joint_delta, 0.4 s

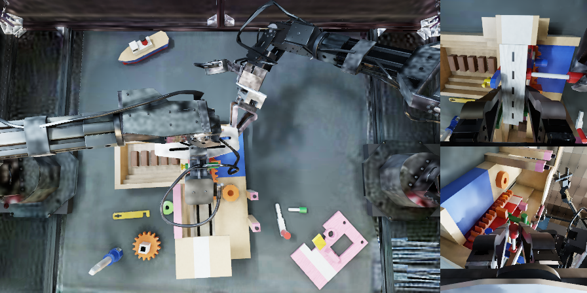R joints -39 30 3 65 88 -47, 105 -32 137, -84 39 -38, -42 -1 91, 13. L joints 11 19 -5 -5 83 95, 63 52 136, -10 11 -99, 8 -99 -12, 28. Camera 0 1 699, 12 0 -99, 1 -100 0

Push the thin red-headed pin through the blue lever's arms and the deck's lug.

R502508491502500499487 L500500500500500500472
